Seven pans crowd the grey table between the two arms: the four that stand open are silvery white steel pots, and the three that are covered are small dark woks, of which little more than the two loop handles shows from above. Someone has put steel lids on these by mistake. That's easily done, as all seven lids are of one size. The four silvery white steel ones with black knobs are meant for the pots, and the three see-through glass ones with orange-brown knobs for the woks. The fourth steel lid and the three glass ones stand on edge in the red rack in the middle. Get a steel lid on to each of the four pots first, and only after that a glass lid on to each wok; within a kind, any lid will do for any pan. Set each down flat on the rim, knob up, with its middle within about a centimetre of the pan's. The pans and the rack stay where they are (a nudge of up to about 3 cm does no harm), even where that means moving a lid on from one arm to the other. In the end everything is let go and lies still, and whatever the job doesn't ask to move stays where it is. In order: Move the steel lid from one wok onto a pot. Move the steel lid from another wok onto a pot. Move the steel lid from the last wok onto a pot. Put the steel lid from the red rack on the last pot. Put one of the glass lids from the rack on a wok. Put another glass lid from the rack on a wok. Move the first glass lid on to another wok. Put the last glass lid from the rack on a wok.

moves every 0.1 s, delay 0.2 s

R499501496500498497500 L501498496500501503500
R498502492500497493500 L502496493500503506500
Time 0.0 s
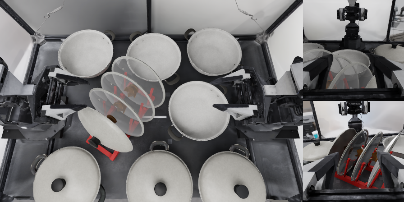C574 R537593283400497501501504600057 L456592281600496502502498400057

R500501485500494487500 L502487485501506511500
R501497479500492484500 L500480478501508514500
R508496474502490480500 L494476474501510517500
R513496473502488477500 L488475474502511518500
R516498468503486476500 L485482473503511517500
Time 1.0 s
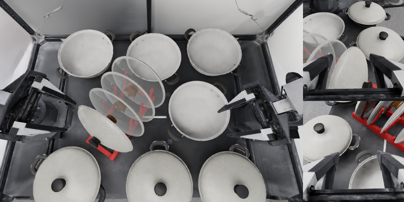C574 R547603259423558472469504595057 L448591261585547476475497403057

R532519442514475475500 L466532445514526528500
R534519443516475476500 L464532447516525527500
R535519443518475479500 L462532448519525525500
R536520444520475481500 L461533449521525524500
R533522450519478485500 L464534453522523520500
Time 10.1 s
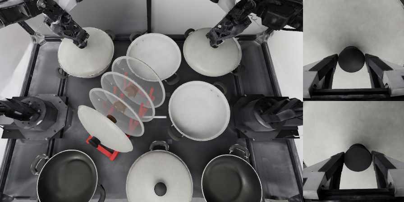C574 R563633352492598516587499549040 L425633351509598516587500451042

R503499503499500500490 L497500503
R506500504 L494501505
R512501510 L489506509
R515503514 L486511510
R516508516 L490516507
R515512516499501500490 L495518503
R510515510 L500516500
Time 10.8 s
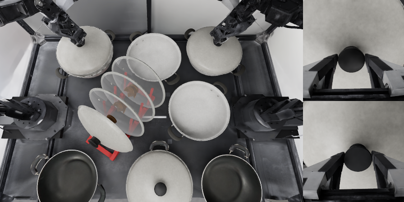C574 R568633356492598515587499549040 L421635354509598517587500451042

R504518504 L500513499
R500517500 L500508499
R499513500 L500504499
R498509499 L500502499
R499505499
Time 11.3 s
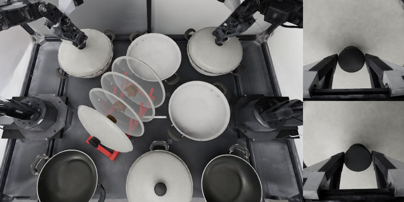C574 R571639358492598515587500549040 L421639354509598517587500451042

R499504499
R499504499
R499503499
R499503499
R499503499
R499502499
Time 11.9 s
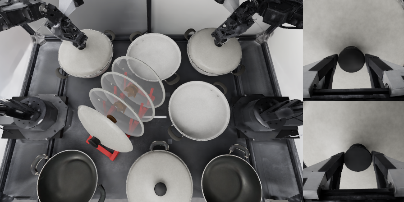C574 R571640358492599515587500549040 L421640354509598517587500451042

hold
hold
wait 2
R500500501500500500518 L500500500499500500516
R499500500500500500518 L500500500499500500516
R500499501500500500514 L500499500500500500513
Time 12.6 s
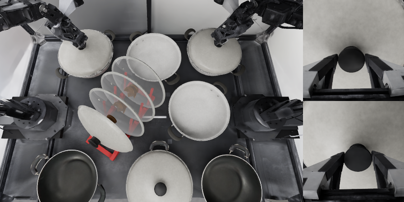C574 R571640358492599514587500549043 L421640354509598516587500451044

hold
hold
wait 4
R501489499 L499490499
R501480498 L498480498
R501466493500499501500 L497466493501501501500
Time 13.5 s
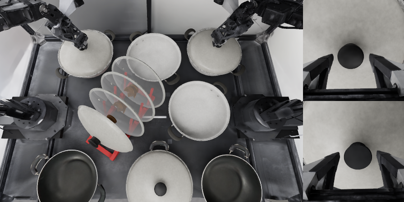C574 R571640358493599513587500549056 L421640354509598516587500451056

R500455490501498501500 L497457489501502502500
R494457481500495500500 L499461477500507506500
R487463472499491499500 L503468466500511510500
R475471456497485498500 L507477448501519517500
R468474445496480498500 L508481435503525521500
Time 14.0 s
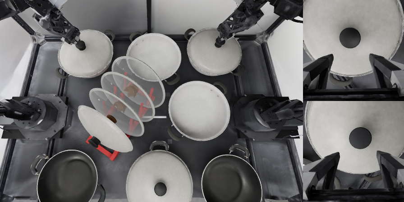C574 R570626352493599511585500553056 L419626346503599515583505445056

R463480437495476497500 L507487428506531523500
R462484433495474497500 L503494426507533524500
R462487431495473498500 L501498431510534523500
R463489430495472498500 L500500435512535521500
R464490431496472499500 L500501440514536517500
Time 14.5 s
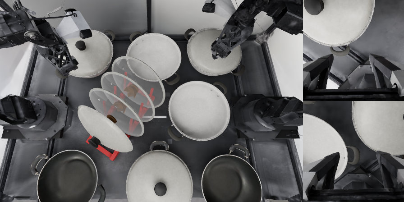C574 R554619325496600500560502580056 L424619317482595527544532416056

R465491430497472499500 L500502444515537514500
R466493430498473499500 L501502447517537510500
R466494429498473499500 L503503449519537508500
R467495429498474500500 L505505450521537504500
R468495428499475501500 L507506451522537501500
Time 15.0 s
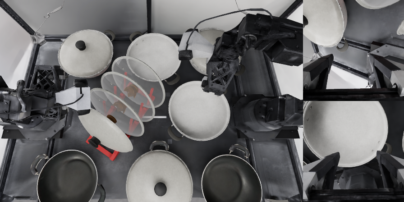C574 R539615295499600495520505598056 L426618291491583556486554417056

R469495427500477503500 L509507451522537496500
R470496427500478504500 L510508451522536493500
R471497427500479505500 L511509451522536490500
R471497427500480506500 L511509450521536488500
R472498427500482508500 L511510450519535486500
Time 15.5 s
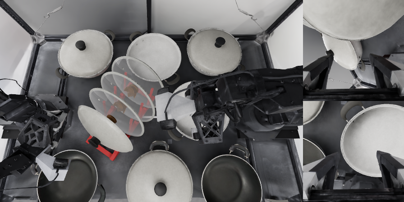C574 R525614263498600494483506598056 L431621268533562571452576456056

R472499426500483509500 L511511450518534485500
R472503427499485510500 L511512459515529487500
R473506428499486510500 L511511467512524490500
R477511441499489508500 L516513484508515495500
R481514451499492507500 L520516495505509499500
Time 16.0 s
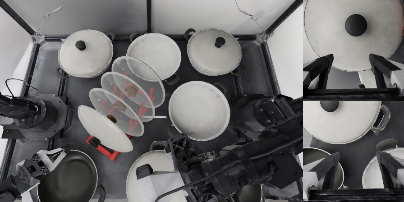C574 R513616231488599492457502590056 L436626247573538556455589498056

R485523467500495505500 L521515507502502502500
R487532479501498502500 L519514515501497504500
R491529489 L512509513501497503500
R495524495 L505504508
R499513498 L501501505
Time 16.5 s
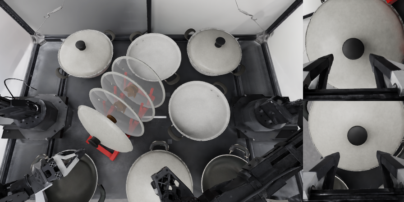C574 R506628216484598491449500586056 L444631247575540553452588501056

R502506500 L500501504
L500501504
R502499500 L500500505
R502498500 L500500504
R502499500 L500500503
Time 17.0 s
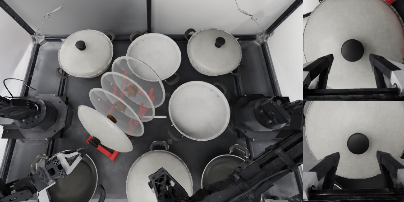C574 R506632216484598491449500586056 L444632247575540553452588502056

R502498500
R502498500
R501497499
R500496500
R500496500
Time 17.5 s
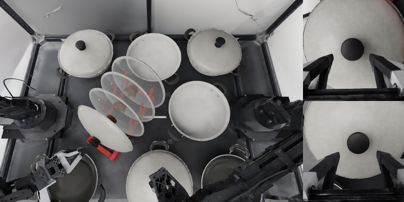C574 R506632216484598492450499586056 L444632248575539554452588503056

R500496500
R500496500
R499501500 L502502501
R498506500 L504503503499499501500
R497516500500500499500 L508506506499498503500
R496523500 L511508508498498505500
R495529499 L512509509498498505500
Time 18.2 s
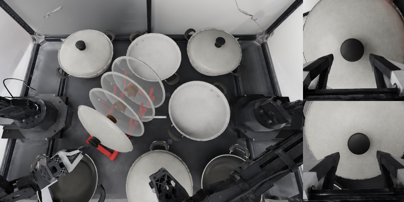C574 R506633216483598491450500586056 L445633249574540555452587501056

R495533499 L512509509498499505500
R496529499 L510507506499500504500
R497524500 L507505504499500504500
R499517501 L504502501
R500514502 L502501499
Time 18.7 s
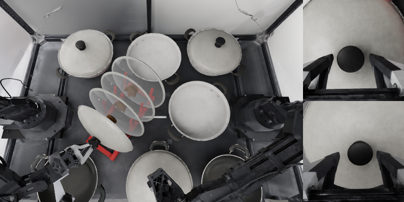C574 R504640214483598490449500586056 L450636253569546556446584497056

R500512502 L500500498
R499510502
R499509502 L500500498
R500511502 L500500498
R499506501
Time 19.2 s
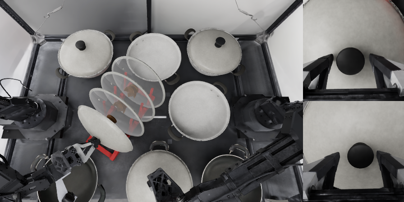C574 R505642214483598490449500586056 L450637254569546556446584497056

R499505502
R499502502
hold
hold
hold
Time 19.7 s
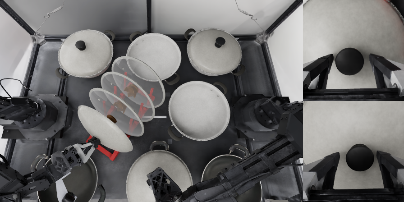C574 R504644215485598491450500586056 L450637253569547556445583498056

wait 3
R500500500500500500466 L500499499500500499466
R500499499500500500466 L500499499500500499466
R500499499500500500479 L500499499500500500478
R500499500500500500481 L500500500500500500483
R500499499500500500481 L500499500500500500483
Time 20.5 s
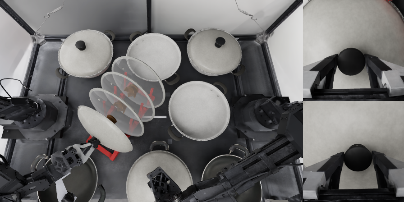C574 R504644215485598491450500586041 L451636253569546555445584498040

R500499499500500500481 L500500500500500500483
L500491500
L500482500
L501462500
L501448500
L504440501495498498490
L505438501489496498490
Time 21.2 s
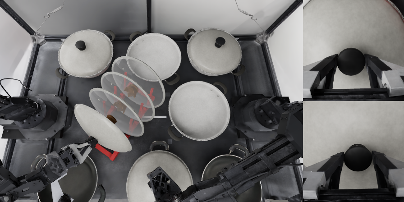C574 R504644215485598491450500586041 L450627253568547555444583498040

R500492500 L512444509483489496490
R500484500 L518450518479483495490
R499468500 L526452530476477494490
R498456499 L531449536473474492490
R503455504499500501490 L536448543471472489490
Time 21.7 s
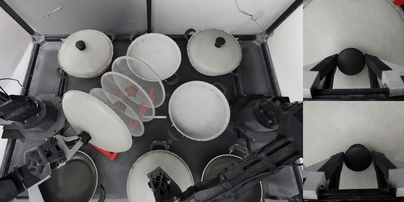C574 R505641215487599492450500586041 L455605258561559554450581468040

R507457509499501500490 L538447546471472487490
R517464522498503498490 L541448549473474484490
R523468534498505497490 L542451551475475483490
R533476549498507495490 L544454553479477482490
R541482558499509493490 L545456555481478481490
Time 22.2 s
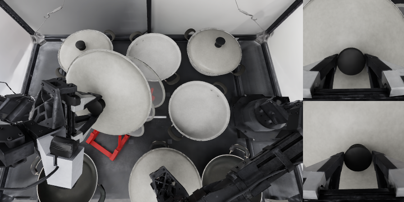C574 R509629221491599493452502588041 L470584277550571549487562423040

R544488563499510494490 L545461559485481481490
R545491563499511495490 L545466561488483481490
R545494563499512497490 L546472564492486482490
R545496563499513498490 L546476565494487483490
R544499564500515500490 L545485567496489484490
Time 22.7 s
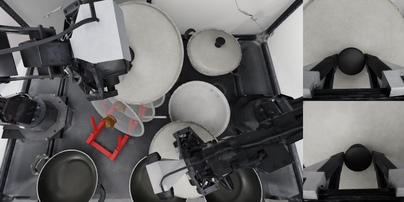C574 R527624247499600493467506594041 L488571303553570548525541412040

R543501564500516502490 L544491568497490485490
R540504562501516505490 L538501562497492489490
R536506560502517507490 L532509555497493492490
R525509550504515508490 L525524544495495496490
R516512541504512508490 L520534537493496498490
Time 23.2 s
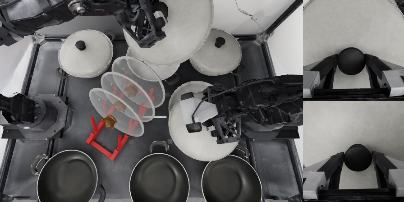C574 R544622275491599494490505599041 L506574330554566552544530415040

R505518526504506506490 L511546527488496502490
R499523517503502505490 L505556521485495505490
R498526508502500501490 L498564513482495508490
R500527503 L493571508480495509490
R502521502 L488569503479494510490
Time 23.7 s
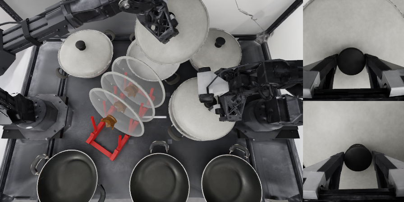C574 R546628286480598500500500600041 L511598340545579541548516414040

R502514501500500497490 L484565500480494510490
R502509501500500497490 L484552503485495508490
R502508501500500497490 L486541507489497505490
R502508501 L490528510494498502490
R502507501 L493520513
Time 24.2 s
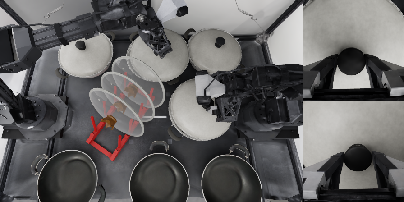C574 R546631286480598501500499600041 L505627340529594519554500416040

R502506501 L497508510
R501504501 L500500506
R501502501 L501494504
L501494503
L501494503
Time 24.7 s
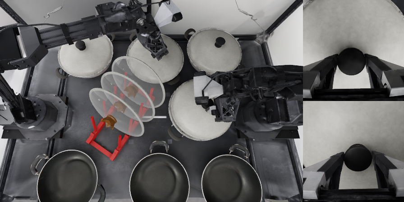C574 R546633287482598500500500600041 L503634342527595517555499416040

L501493503
L500494503
L499495503
L500494501
L500494501
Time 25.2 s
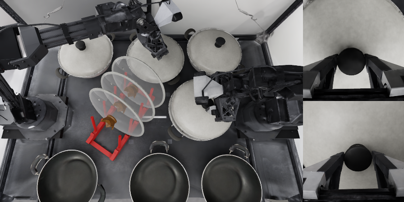C574 R546633287482598501500500600041 L503634343528594517554499416040

L500494500
L500494500
L500497500
L500498500
hold
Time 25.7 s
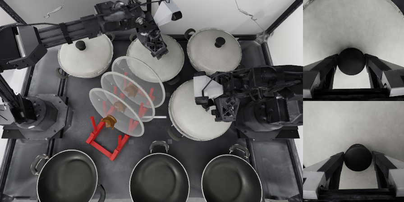C574 R546633287482598501500499600041 L503633343529594517554499416040

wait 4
R500505500 L498501505500500501490
R500510500501500499490 L497502510
R501517500 L495507518
R500520500 L494512523
R500518500 L497519518
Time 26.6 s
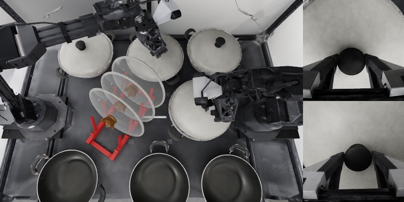C574 R547636287483599501500499600041 L502633346529594517554499416040

R500514500 L499528510
R500508499 L500529502
R500503499 L501526498499501503490
L502519497499501503490
L501515498
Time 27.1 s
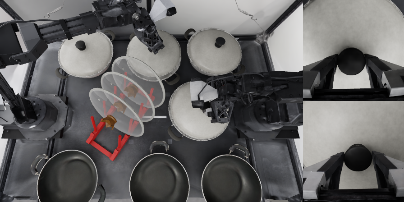C574 R546641287483599501500499600041 L501637351530594519555499416040

L501513498
L501512498
L501512498
L501512498
L501509498
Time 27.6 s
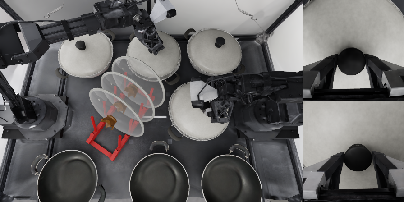C574 R547641287483599501500499600041 L501639351529594518555499416040

L502504498
L501502498
L501500498
L501500498
hold
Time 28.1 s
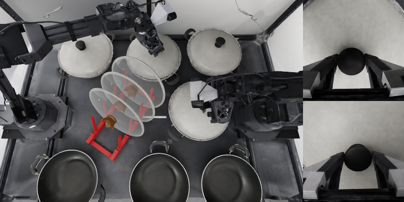C574 R547641287483599501500499600041 L501641351528594518554500416040

hold
hold
hold
R500500500500500500516 L500500500500500500518
R500500500500500500516 L500500500500500500518
R500500500500500500513 L500500500500500500514
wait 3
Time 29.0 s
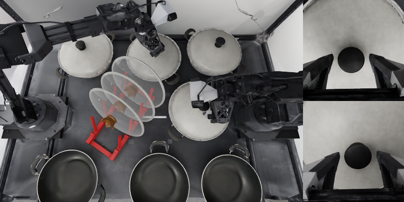C574 R547641287483599501500499600056 L501641351528594518554500416056

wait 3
R502491500 L497492499
R504482500 L494483497
R503471497 L489464492
R502465495500498502500 L486446488502500498500
R502469482499493502500 L483436477504501498500
R501474470499488502500 L481432468506501498500
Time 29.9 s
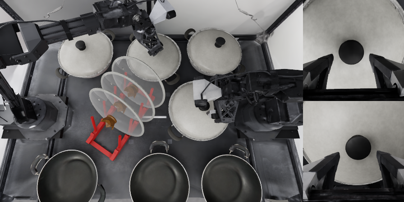C574 R549635286485599501499498600056 L498633349527595518554500416056

R502478449499480503500 L477436458508502499500
R503479435498475503500 L476440453509503499500
R504480427498472504500 L472451448510505501500
R506480425497472504500 L469459444511507503500
R506482431498475505500 L466471440512510506500
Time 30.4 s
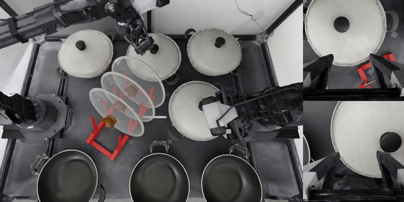C574 R551626265483598495470499595056 L489606331529591528550510414056

R506484438498478504500 L464481438514511508500
R503487454498484504500 L463493437516514510500
R501490468498489503500 L463501437518517511500
R498493483498496502500 L463512439521519512500
R497495492 L463519441524521512500
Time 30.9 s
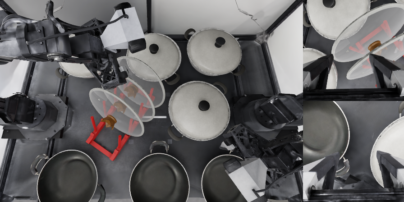C574 R555622241482598487441500581056 L474597302527587541529533410056

R497495497 L467527447528523513500
R497496498 L470533453530524513500
R496496498 L474535460532524511500
R497496497 L476534464533525509500
R497497499 L480535468533525507500
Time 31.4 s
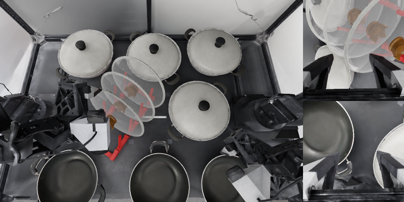C574 R555621239481597487441500581056 L459607277533572562489568427056

R498498499 L482536470533526506500
L486534475532526504500
L487534478532526503500
L492530484528523502500
L495527489523520502500
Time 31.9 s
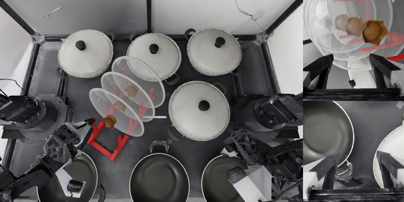C574 R554620239481597486441500581056 L451621264556544570461589475056

L503525500516514504500
L509524507512509505500
L514520514507504505500
L515517519503499505500
L510511515502498503500
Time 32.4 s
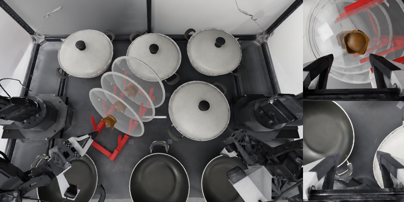C574 R554620239481597486441500581056 L453630261569534564453588503056

L504507510503498502500
L500505506503499501500
L500505506503499501500
L500505505503499501500
L499504506503499501500
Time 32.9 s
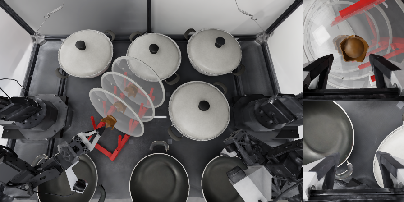C574 R554620239481597486441500581056 L455632264568537564451587501056

L500503504
L500501503
L500501502
hold
hold
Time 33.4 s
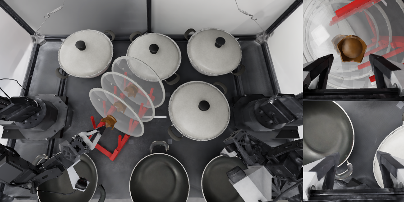C574 R554620239481597486441500581056 L455633265567536565451587503056

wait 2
L500501501
L501501501
L504502503499500501500
L506504504
L507505506498500502500
L508506506498500503500
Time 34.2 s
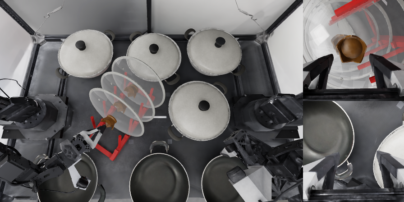C574 R554620239481597486441500581056 L456633266566536566450587502056

L508505507498500503500
L508505506498500503500
L507505505
L507504504498501502500
L505503503
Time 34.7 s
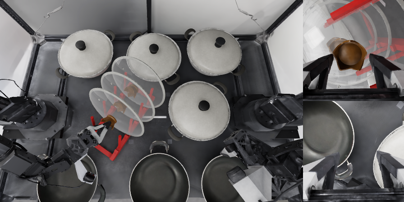C574 R554620239481597486441500581056 L459636269564540565448585499056

L504502502
L502501500
hold
hold
hold
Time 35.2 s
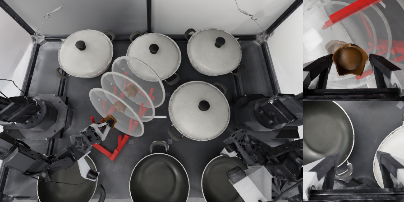C574 R554620239481597486441500581056 L461637270564541565447585498056

L501500499500501501474
L501500500500500501474
L500500500500500501481
L500500500500500501481
L501491502500500501481
L502483503
L505465508
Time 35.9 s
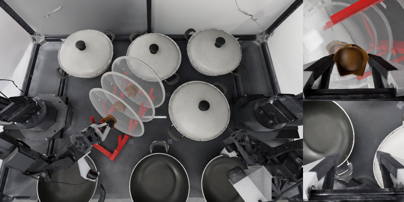C574 R554620239481597486441500581056 L461636270565542564445584500050

L509448510498499497490
L513430512498499495490
L514420513498499495490
L513420511495497494490
L512424509492496492490
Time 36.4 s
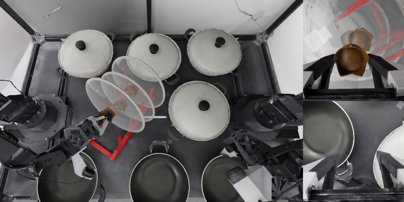C574 R554620239481597486441500581056 L463618275563545564441581501050

L516436501486493491490
L520444495481491491490
L526458486477490492490
L530468479474491494490
L536485468471492497490
